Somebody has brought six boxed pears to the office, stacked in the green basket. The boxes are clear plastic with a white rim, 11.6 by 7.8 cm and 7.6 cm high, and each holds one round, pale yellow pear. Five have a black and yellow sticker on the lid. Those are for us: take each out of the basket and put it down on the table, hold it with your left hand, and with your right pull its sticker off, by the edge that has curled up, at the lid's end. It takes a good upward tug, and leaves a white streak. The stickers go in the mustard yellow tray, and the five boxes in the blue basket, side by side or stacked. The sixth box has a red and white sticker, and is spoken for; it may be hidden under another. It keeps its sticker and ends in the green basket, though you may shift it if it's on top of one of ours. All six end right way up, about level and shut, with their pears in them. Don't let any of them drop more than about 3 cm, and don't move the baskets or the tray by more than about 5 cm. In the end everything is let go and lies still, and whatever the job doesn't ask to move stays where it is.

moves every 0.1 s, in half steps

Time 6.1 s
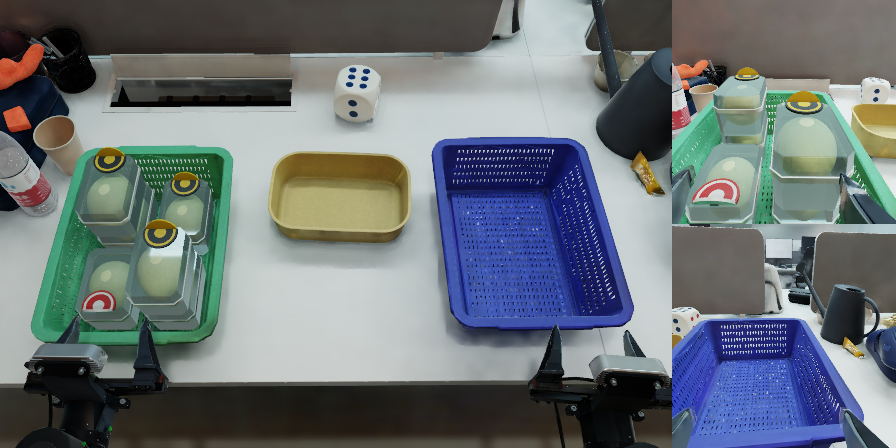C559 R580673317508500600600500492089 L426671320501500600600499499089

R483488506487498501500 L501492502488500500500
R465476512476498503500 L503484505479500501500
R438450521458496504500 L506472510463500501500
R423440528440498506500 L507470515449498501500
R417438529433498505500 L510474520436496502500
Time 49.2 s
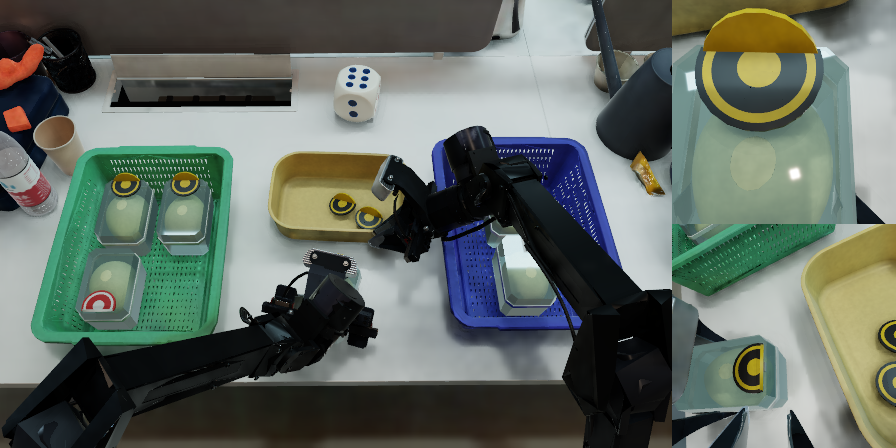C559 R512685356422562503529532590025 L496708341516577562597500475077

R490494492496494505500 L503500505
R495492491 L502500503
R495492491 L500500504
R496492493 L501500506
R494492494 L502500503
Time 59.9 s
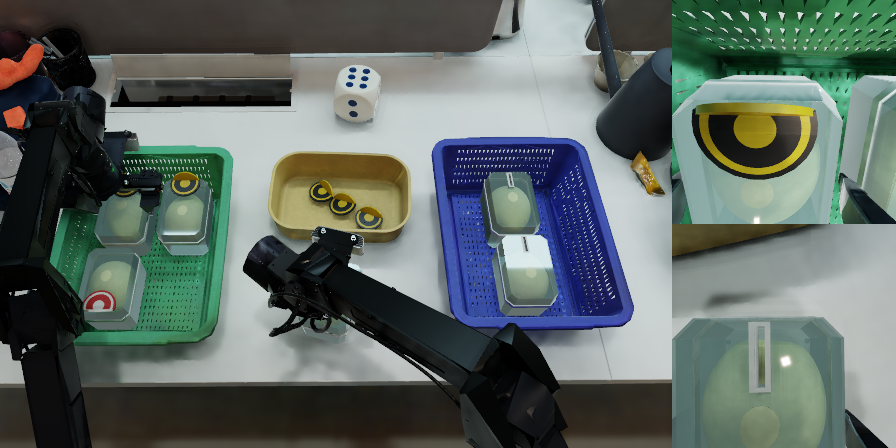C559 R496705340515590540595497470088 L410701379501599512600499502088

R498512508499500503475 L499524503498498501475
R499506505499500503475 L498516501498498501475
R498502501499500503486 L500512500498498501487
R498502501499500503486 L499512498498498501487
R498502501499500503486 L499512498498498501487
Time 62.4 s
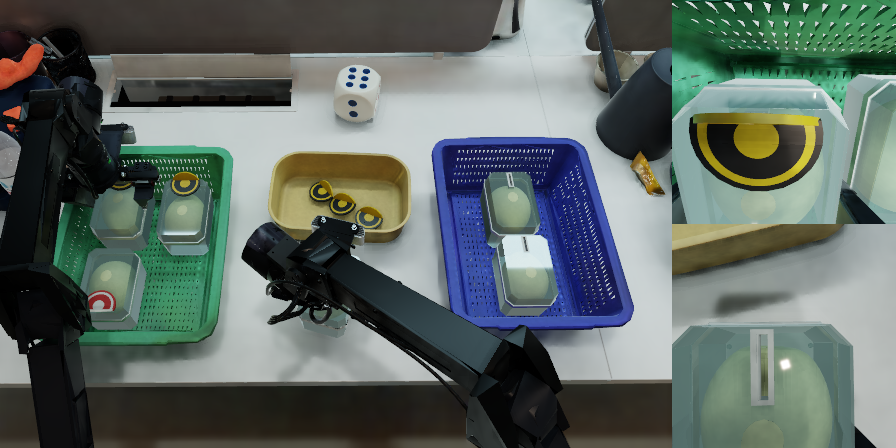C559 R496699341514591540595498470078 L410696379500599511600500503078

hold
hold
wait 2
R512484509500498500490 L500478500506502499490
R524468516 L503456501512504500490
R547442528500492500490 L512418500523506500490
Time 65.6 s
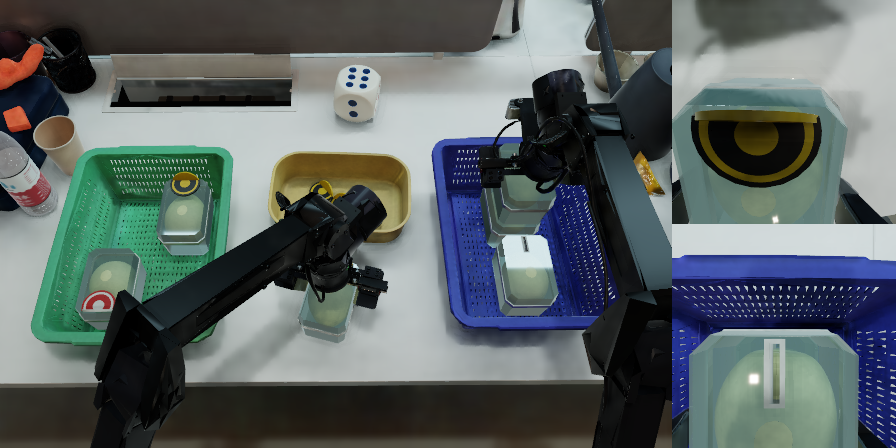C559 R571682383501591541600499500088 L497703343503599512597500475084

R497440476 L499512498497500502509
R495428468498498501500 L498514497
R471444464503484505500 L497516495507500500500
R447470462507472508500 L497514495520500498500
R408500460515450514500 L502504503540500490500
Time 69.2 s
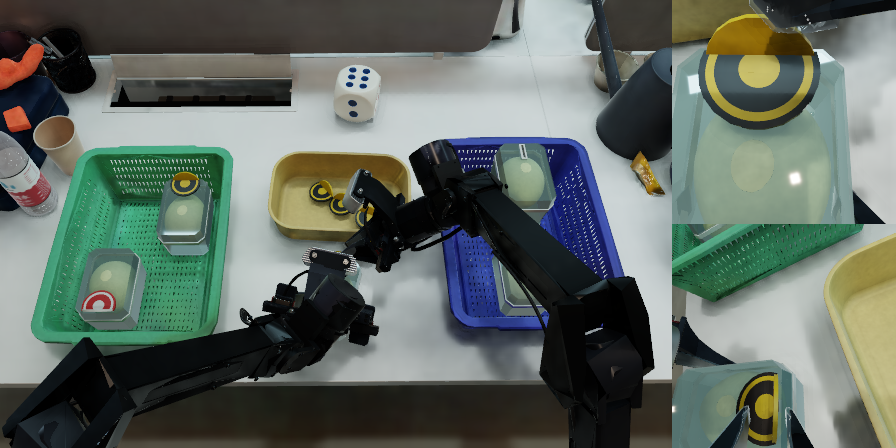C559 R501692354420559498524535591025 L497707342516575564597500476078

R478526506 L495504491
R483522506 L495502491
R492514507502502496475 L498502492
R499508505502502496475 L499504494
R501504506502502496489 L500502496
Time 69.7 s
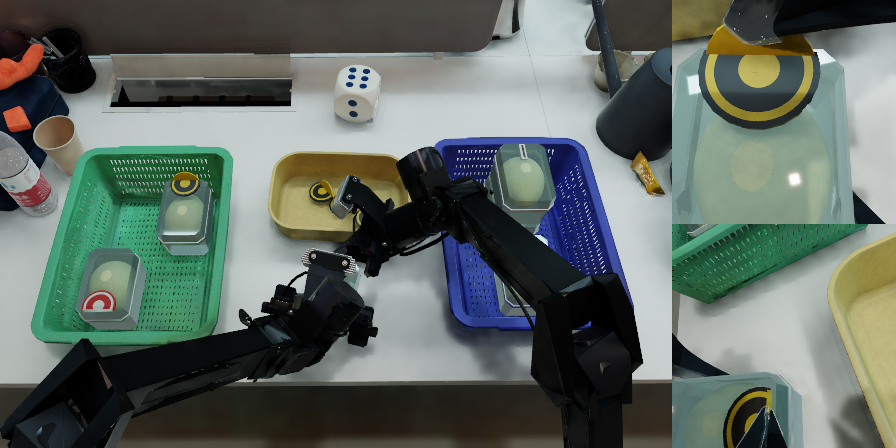C559 R498695354420559498524536590002 L496707341516576563597500476078

R501502506 L500502496
R503502505 L500502496
R503502505 L500502496
R503502505 L500502496
R504502507
R504488507
R504472507
R510460505
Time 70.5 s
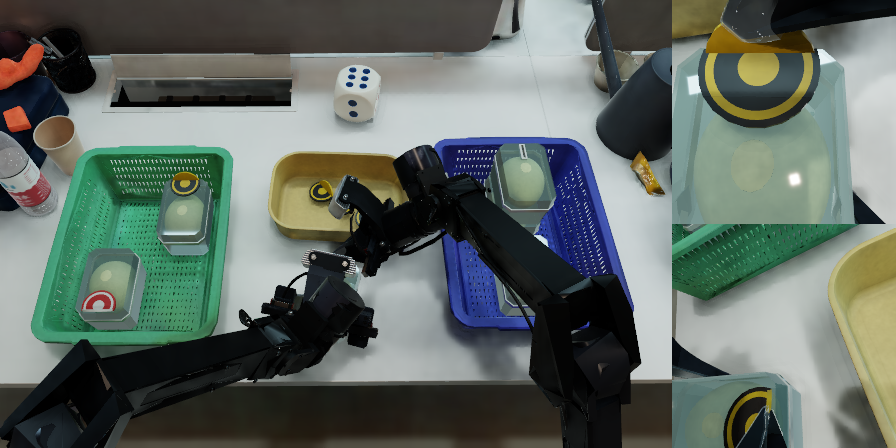C559 R498695354422563497526535590002 L496707341516576563597500475078

R515448505
R513444506505500509499 L495502503
R514450508507500508499 L493502504
R507474496500496504499 L495502503
R497490488498494504499 L497502502
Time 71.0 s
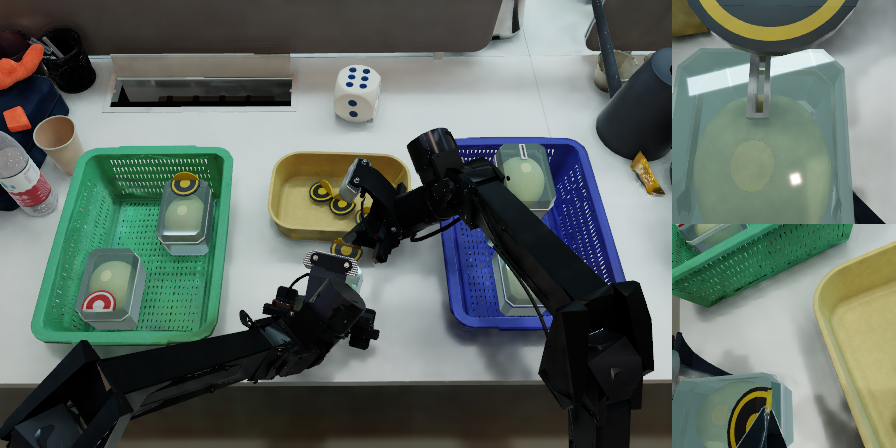C559 R501687356422562501527532591002 L497707340517576563597499475078

R495492489498496504499 L497502502
R494494490497496507499 L497502502
R495494491496496505499
R494492490497496507499
R495494491499496505499
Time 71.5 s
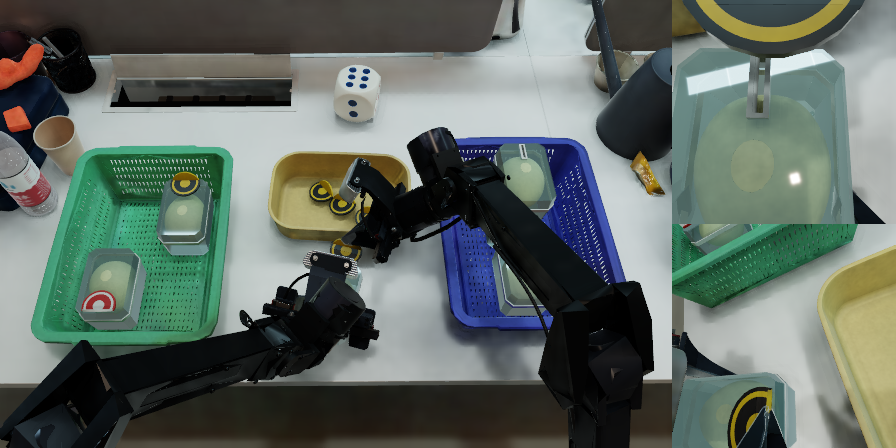C559 R501687356421562500526533591002 L497707340516576563597500475078

R496496493
R498494497
R499496498
hold
hold
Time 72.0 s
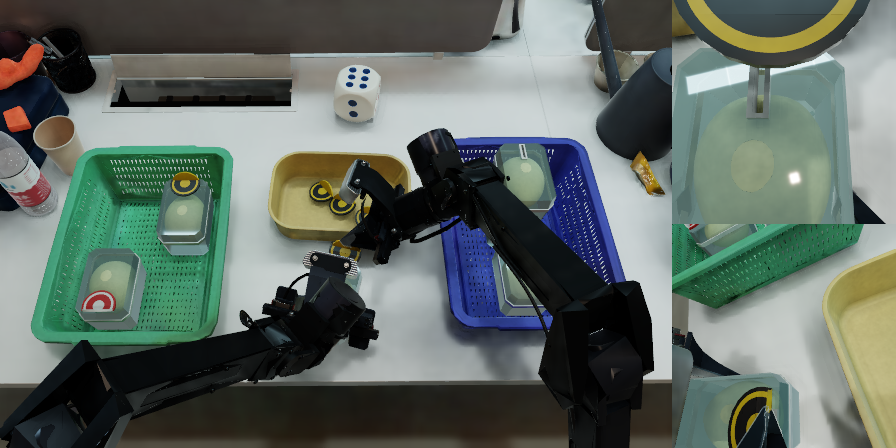C559 R501686355420561499525534591002 L497707340516576563597500475078

hold
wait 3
R495494519502506496499 L500500500500500500514
R491490538508510493499 L500500500500500500512
R485502572512518486499 L502498499500500500508
R485522595515526479499 L511488503
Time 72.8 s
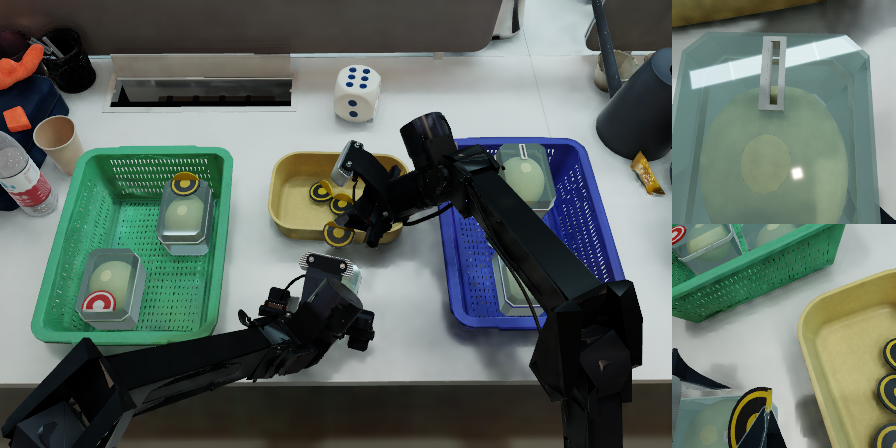C559 R498684364423563508531526592002 L495709340514578562597501476088

R487554606514530473499 L509470492
R488572608516530472499 L505450481
R491584585510524478499 L500430469
R492582563506518482499 L496424463
R491564543504512488499 L483430475499500498500
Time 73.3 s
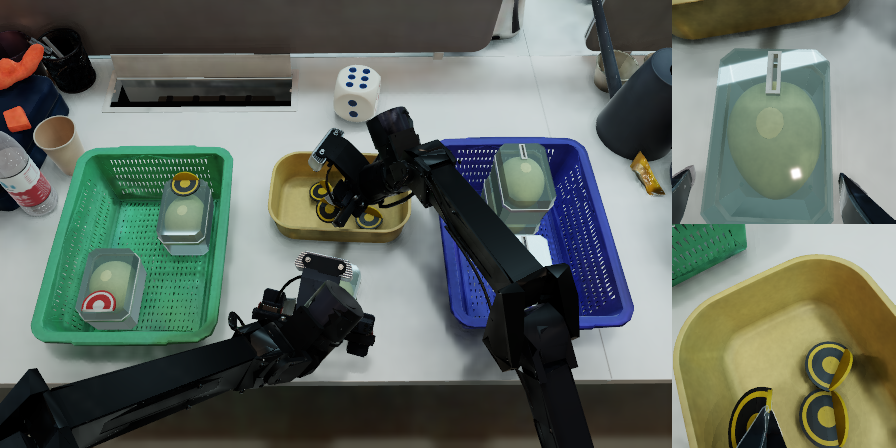C559 R495699383436573525548512587002 L494697334515577562597501476088

R492552529505508492499 L471438492496498500500
R493536519502506496499 L449450524489494502500
R495528515502506496499 L433460548482492501500
R500518512502506496523 L411466566478492502500
R502510511502504496523 L402468573476492503500
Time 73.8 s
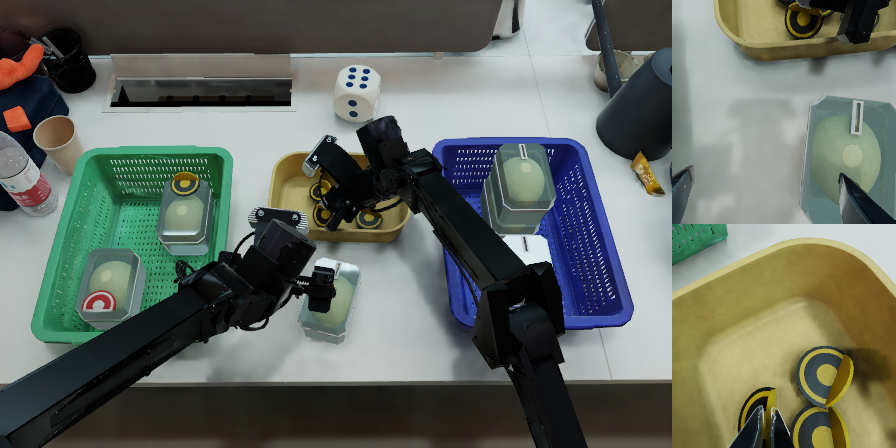C559 R493705385438574527549510586015 L477686345508583555599500486088

R504510507501504497515 L398478576472492503500
R506510506 L397484577472494503500
R511490503 L397492574472494500500
R519468500 L398496576472494500500
R523448491501508497500 L408502568474494499500
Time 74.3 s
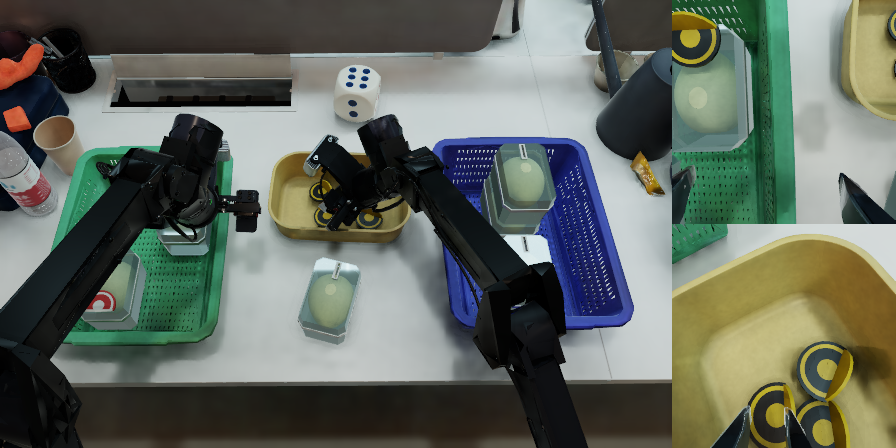C559 R494703384439575526550511586024 L449683367500593537600501498088

R525432487502510496500 L419506559476496498500
R516450472500524493500 L442506542482498497500
R508478455495538489500 L459504529486500497500
R498488436494556487500 L480502517491502496500
R498482427496570486500 L490500511493502497500
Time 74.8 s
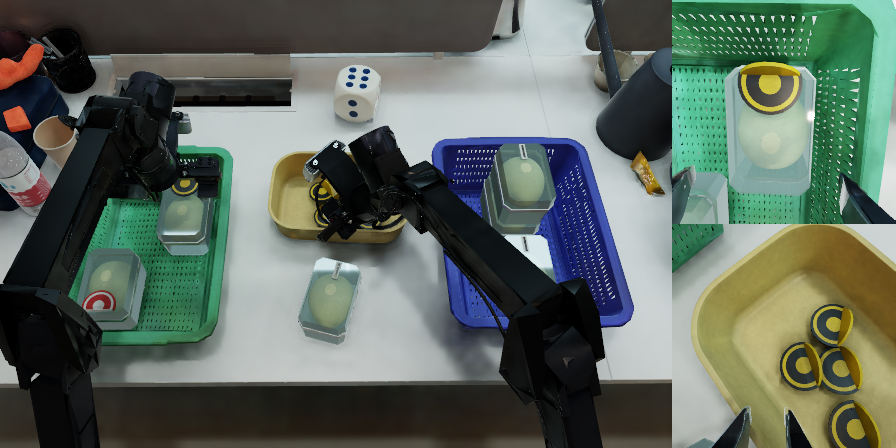C559 R496695371454580538571507570024 L435685377498597526600502503088

R502474422494582487540 L500498504
R505476420492586486540 L504498500
R510484412486588488540 L506498499
R517488408483588487532 L507496500
R520486413485582490519 L507496500
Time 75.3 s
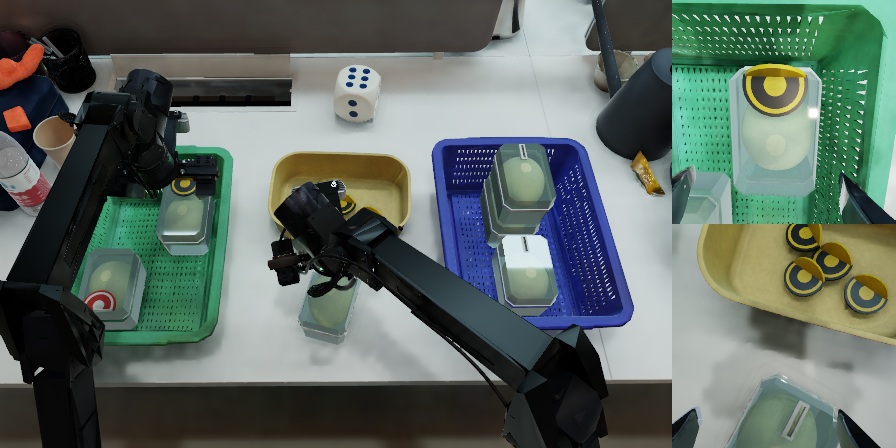C559 R493688349490587548599503516084 L434685377498597524600502502088

R518488421488576491507 L507496500
R520500441488562491500 L505496501
R520502455490548492500 L503496501
R519500474496532493500
R516500483500522493500
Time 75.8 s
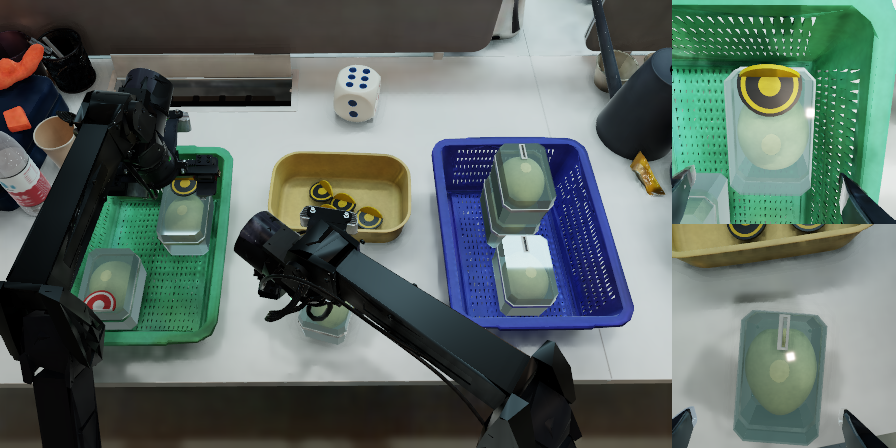C559 R494686336508591540598501479088 L435684377499597525600500502088

R513500494503512493500
R511502503503506493500
R511502507503504493500
R511502507503504493500
R511502507503504493500
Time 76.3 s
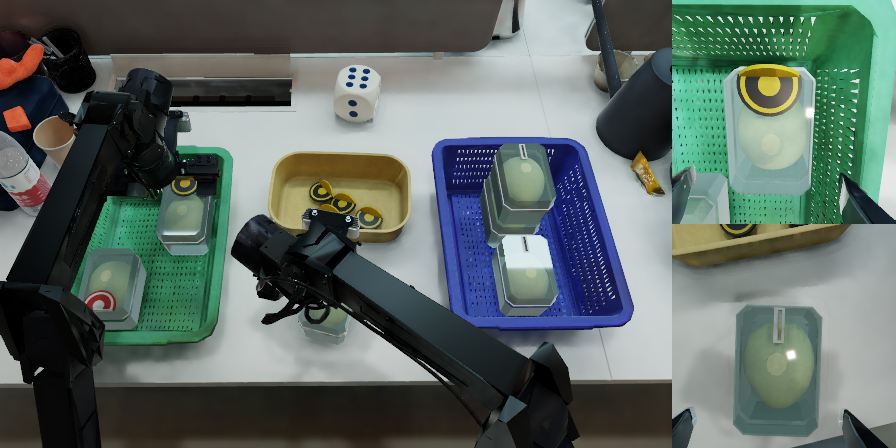C559 R494686336510591539597500475088 L435684377499597525600500502088

R511502507503502493500
R510502505503502493500
R507500503
hold
hold
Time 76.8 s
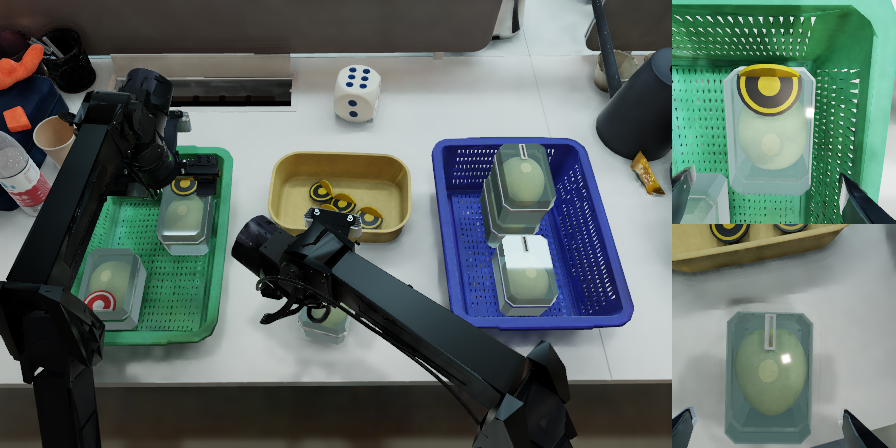C559 R495686336513591540597498474088 L435684377499597525600500502088

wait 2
R498522504500502500500 L500520504492498498500
R497544507500504500500 L499540510483498499500
R497562511 L498566508478498499500
R499566517501504502500 L497576502477498500500
R498562520 L497568502487498501500
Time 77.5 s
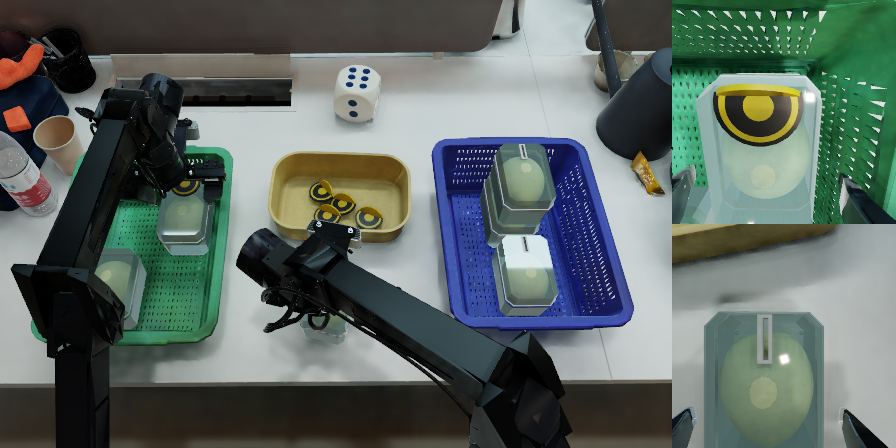C559 R496698338515591539596497472088 L435695379500599513600500502088

R498560520 L498564501493498500500
R498544515 L499546505
R497528511 L500530507
R497512507501500502475 L499518505500498500475
R498506504501500502475 L501508502498498501475
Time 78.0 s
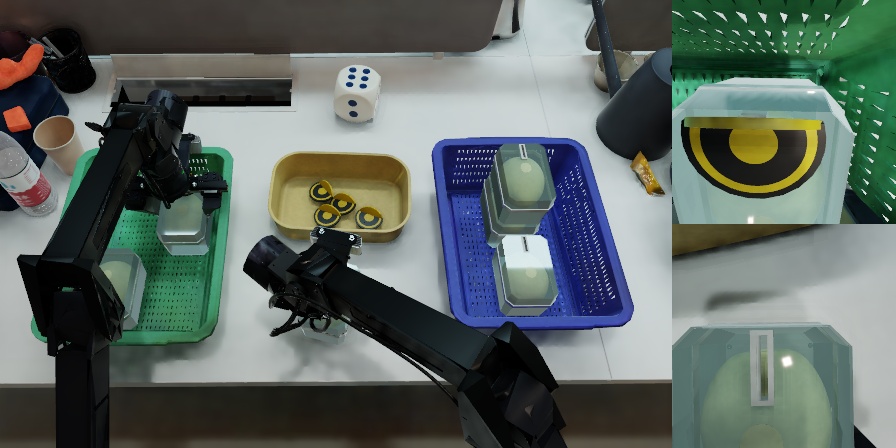C559 R496706340514590540596498471078 L435703380500599511600500502078

R498502501501500502486 L503506501498500501487
R498502501501498502486 L502506499500500500487
R498502501500498500486 L502506499500500500486
R498502501 L502506499
L503506501
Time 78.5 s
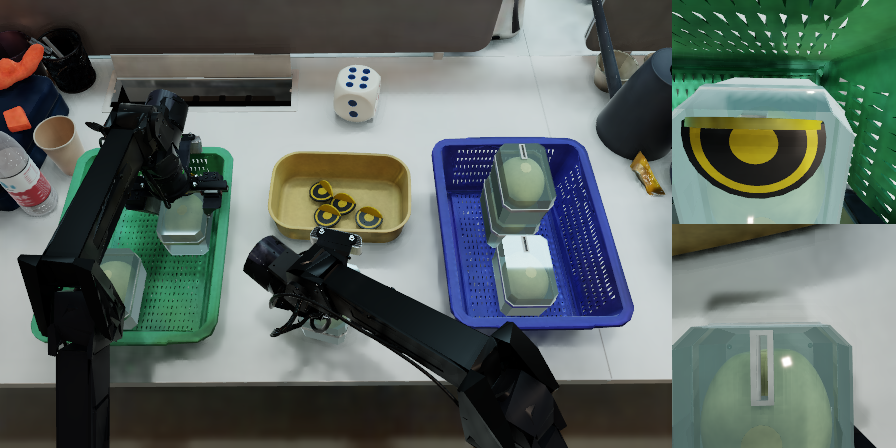C559 R496706340514590540596498471078 L435703380499599512600500502078

R500488500 L502492499
R500476500 L502476499
R500466500 L502468499
R499458503 L499460498
R499462503 L497466499
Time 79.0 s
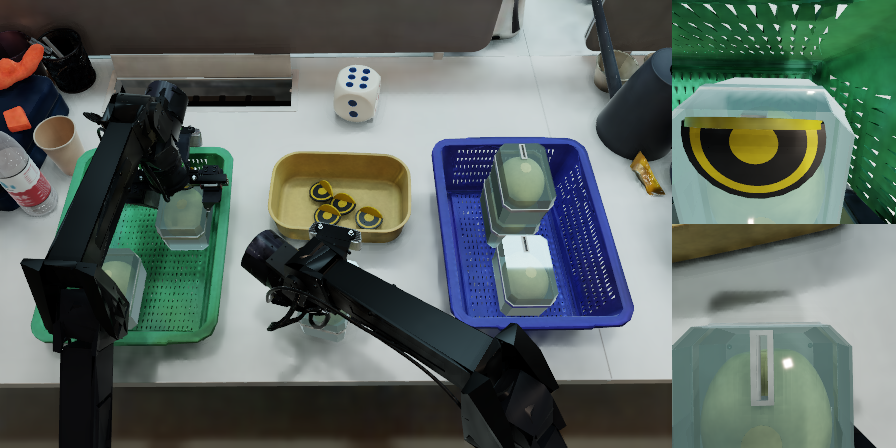C559 R496702340514591539596497471078 L435698380500599511600500502078

R501468502 L496476498
R503476501 L496486498
R500482500 L496490498
R501484502 L497492499
R501484502 L497492499
R499484503 L497492499
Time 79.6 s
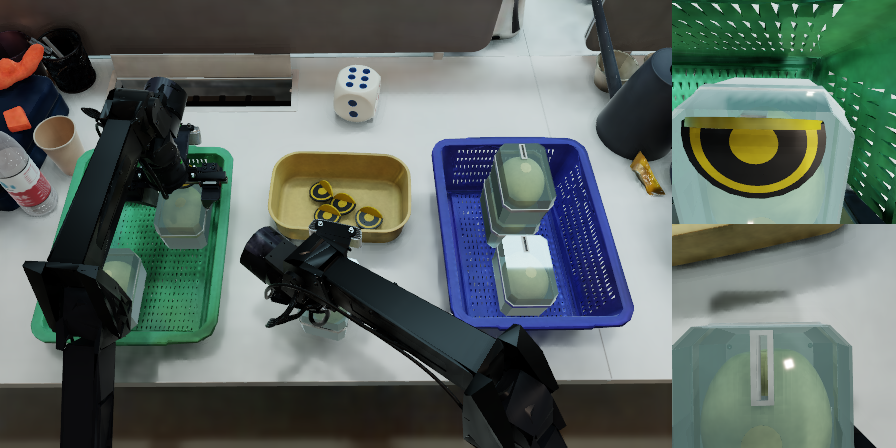C559 R496701340515591539596497471078 L435697380499599510600500502078

R499484503 L497490502
R499486503 L497490502
R501490502 L498492501
R500492500
R500494500
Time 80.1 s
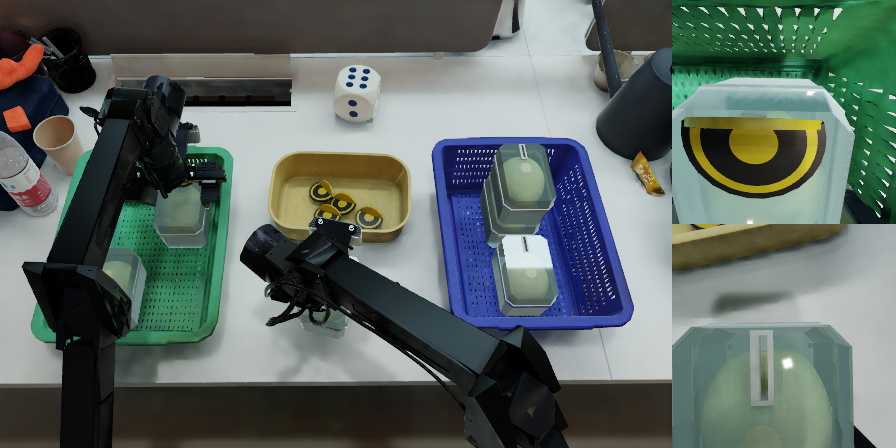C559 R496699340514591540596497471078 L435696380499599511600500502078

hold
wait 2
R514480503501498502490 L500476500506502499490
R529464506 L500456500512502500490
R556436511500492500490 L508418502523506500490
R577422512497488499490 L515394502531508500490
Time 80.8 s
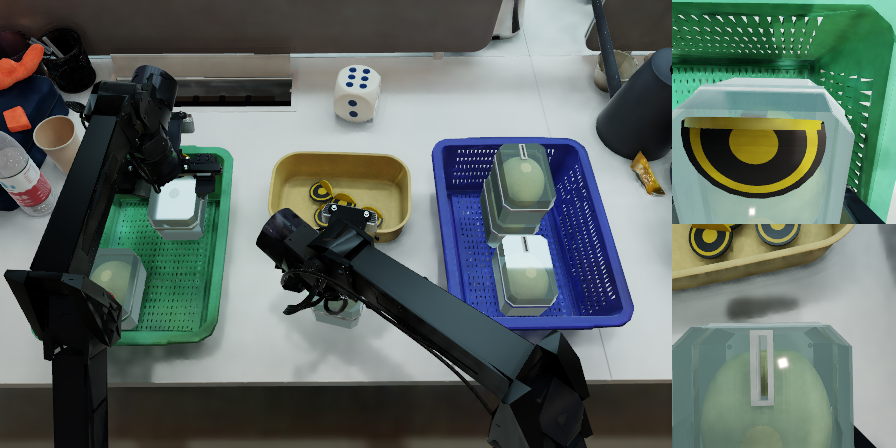C559 R503689342512590541597499474078 L436685379500598519600500501078

R598414511496486498490 L541386494532512499490
R606414513497484499490 L562390486532514499490
R615430512496482498490 L590420476525514499490
R620446514495480499490 L608446470518512499490
R627480517495480499490 L620484462509510499490
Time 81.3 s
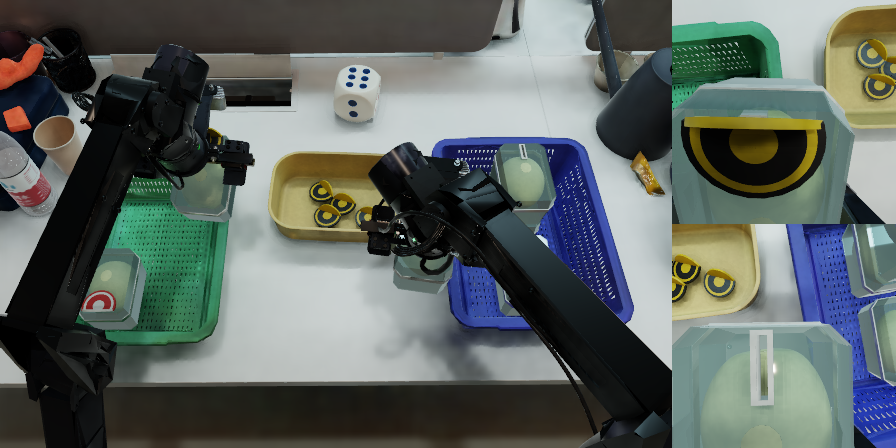C559 R532669346509590542599498483078 L455665371504593537599500490078

R628506518496480500490 L625510455503508501490
R624526523497478502490 L617536450497506502490
R622534527500478504490 L612552449492506502490
R608540528503478505490 L594572447488506503490
R592542528503480505490 L587586447486506504490
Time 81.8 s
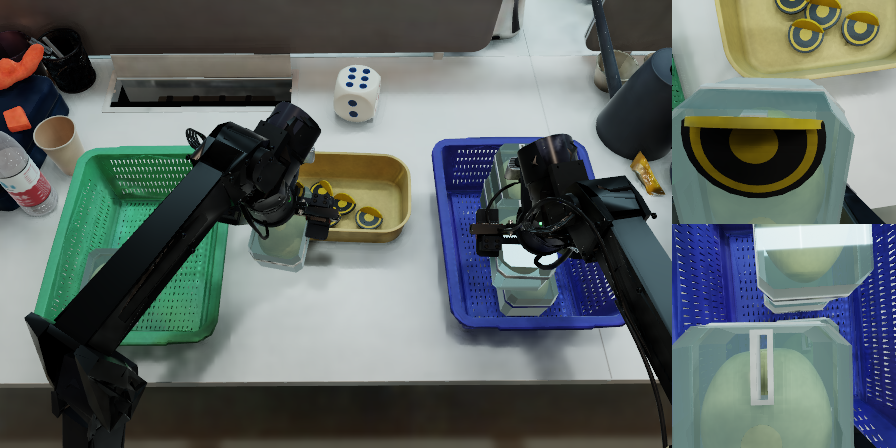C559 R566676349505592539600497493078 L482676356505596528598500481078

R552544524504482507490 L577600446481506504490
R525546518504486507490 L575606445480506505490
R499538514502490508490 L559600455481506504490
R491528512504494507490 L547590462483504503490
R489516513504496507490 L528572481489502502490
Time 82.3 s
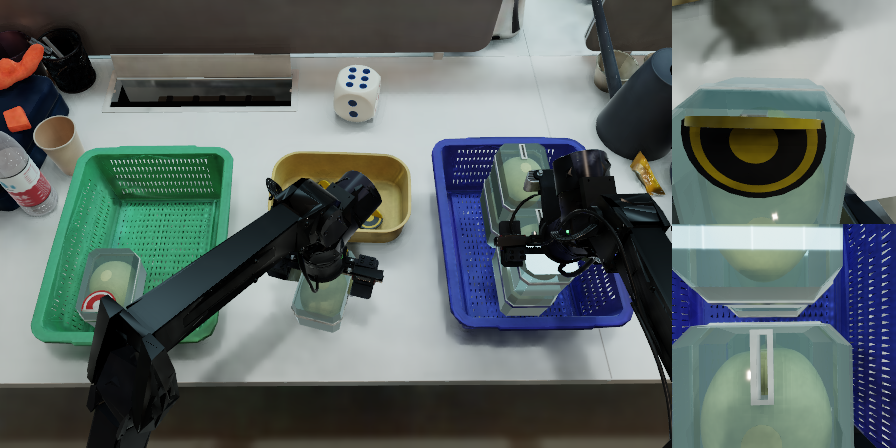C559 R573684350503592540600497499078 L495698343503599512597500476078

R489510509501496506490 L517560490
R487506510502496508514 L508544498
R489506509502498508512 L507534500
R489506509501498506508 L505522501
R489510505499498505500 L503516501
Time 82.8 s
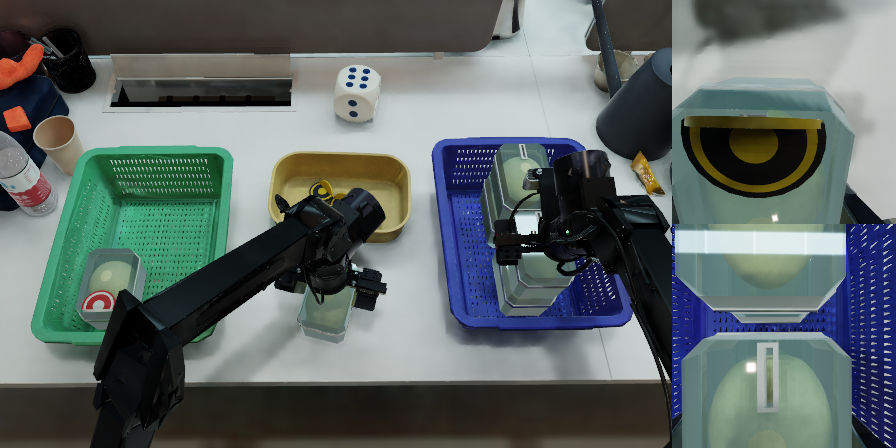C559 R572683351502591542600498499088 L496704342503599512597500476078

R492490495 L503510501499502503514
R495470489 L503510501499502503512
R496446479 L502510499499502503509
R498434473 L501514497
R481448476499490503500 L499514498507500500500
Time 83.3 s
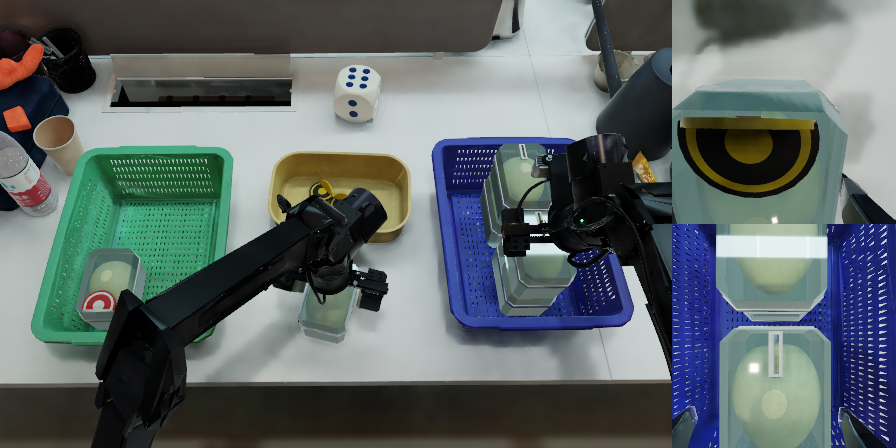C559 R572672350500590543600499500088 L497705342503599512597500476088

R465468481502482503500 L499512498519500496500
R436494494508466509500 L501502502539500491500
R418508503514454512500 L507494508555500483500
R392522511518440517500 L510494513560500483500
R379526517521432523500 L512494516559498481500
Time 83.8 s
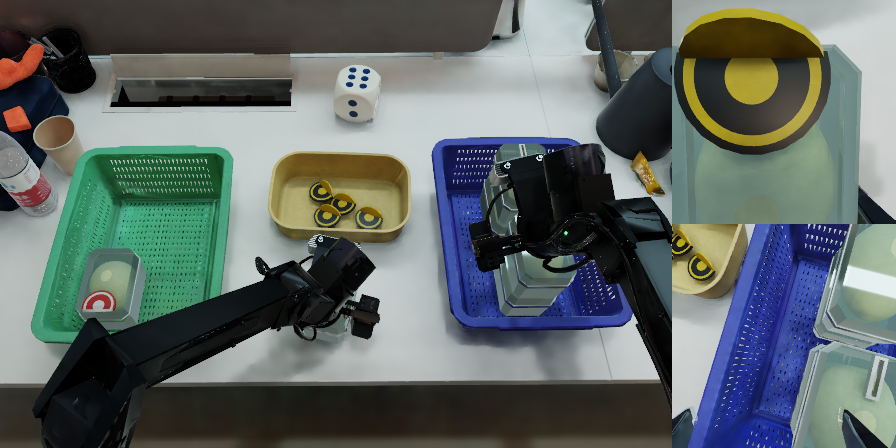C559 R554672349477585547594507533088 L495708340510590542597502474088

R372526517518428529460 L510492517549498484500
R372530517514426531460 L509488515538498486500
R373532514508426533460 L507486515527498491500
R374530508502426534469 L505488511519500493500
R388522505498434532482 L504492507512500497500
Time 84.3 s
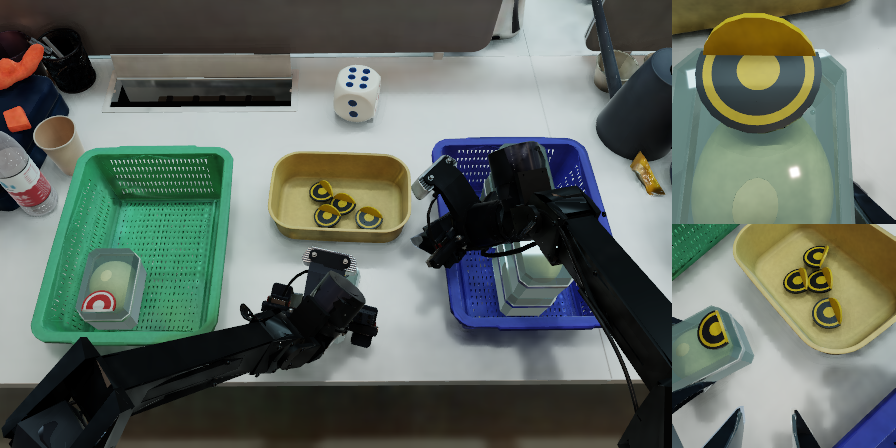C559 R526680354435571527558523578028 L496708341515578561597500476088

R402518501496440528494 L504492507506500499500
R427516495494454520500 L503494505504500500475
R446514488491466517500 L500494504503500498475
R465508488493476511500 L503494505503500498487
R473504491494482509500 L503494505502500499487
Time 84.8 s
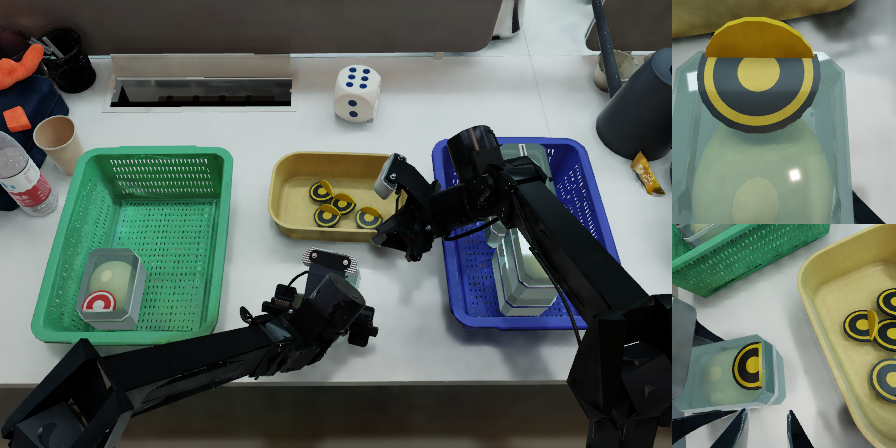C559 R513683356422562505531531590025 L496707341515577562597500476078

R484502489494490506500 L502500503502500499487
R490502487494494506500 L502506503
R494502490496496505500 L502504503
R494502490495496503500 L502504503
R494502490495498503500 L499504503
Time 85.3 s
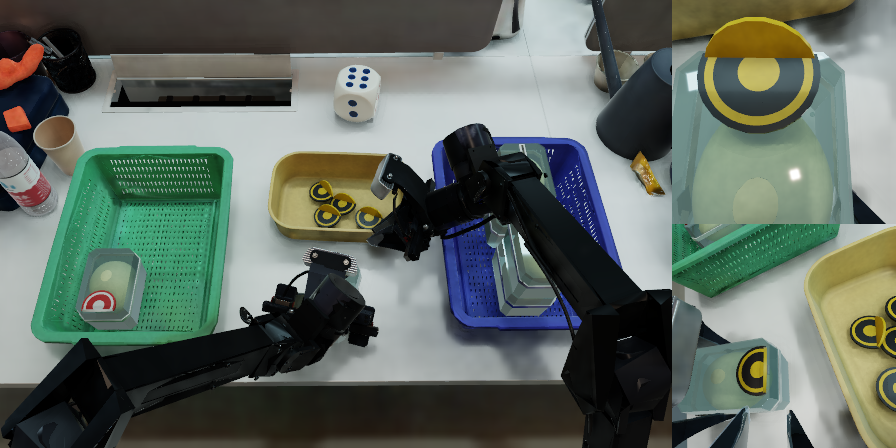C559 R512683356421562503528532591025 L496707341516576563597500475078

R495502491495498503500 L499504503
R496502493 L501504502
R497502495 L501504502
L499504503
hold
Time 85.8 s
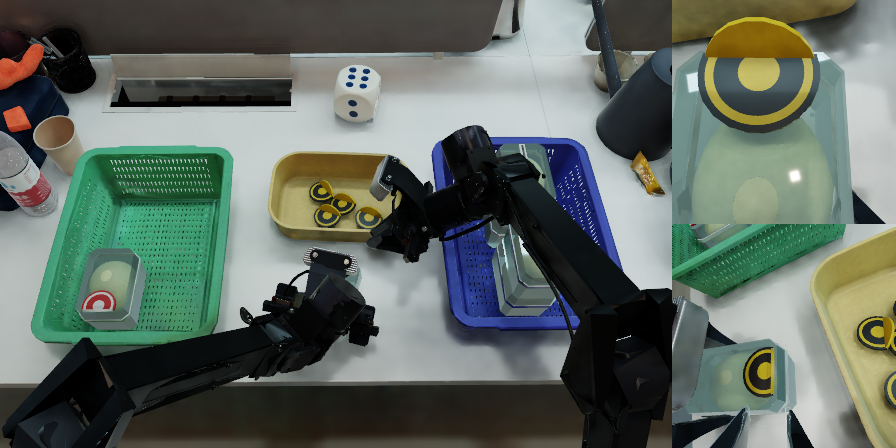C559 R511684355420561501527533590025 L497707342516576563597500475078

hold
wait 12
R484512500 L499500494
R468526501500498500500 L497500490
R454536502 L495500491
R455538504502498499500 L495502491
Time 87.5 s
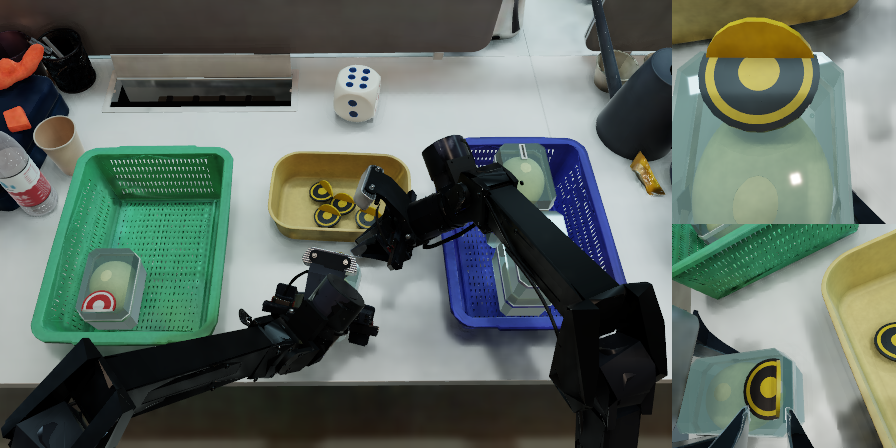C559 R504689353420560498524535590025 L497707342517575564597500475078

R463534508 L495502491
R471532510 L496502493
R480526510 L495502491
R485520509 L495502491
R494510509503502498476 L496502493
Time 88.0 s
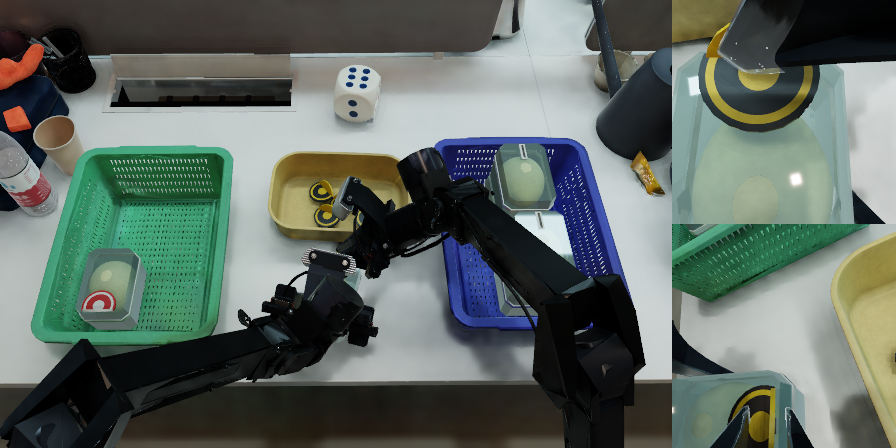C559 R498695353420560497523536590018 L496707341517575564597500475078

R499504510503502498476 L497502495
R503502510503502498489 L498502497
R502502508
R502502508
R502500508
R502500508
R502502508
R504486507
R504472507
